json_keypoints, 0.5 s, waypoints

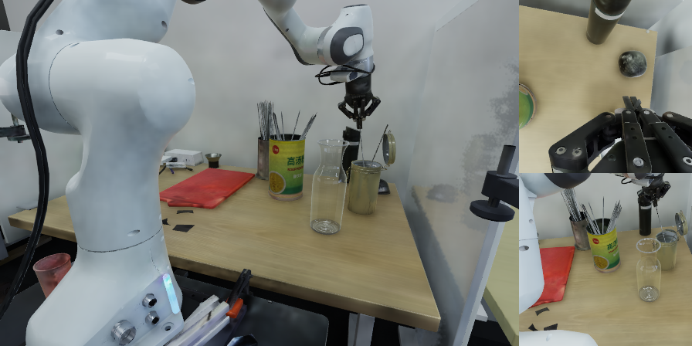R 742 -219 262, 35 -8 -93, 24 -96 17, 4. Camera -218 -335 386, 85 43 -31, 45 -89 0
{"arm": {"points": [699.8, -210.0, 374.3, 738.8, -207.7, 260.2, 744.6, -230.9, 264.2]}}

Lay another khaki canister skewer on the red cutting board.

{"arm": {"points": [726.7, -191.8, 542.4, 765.6, -190.5, 428.4, 770.5, -210.1, 431.7]}}
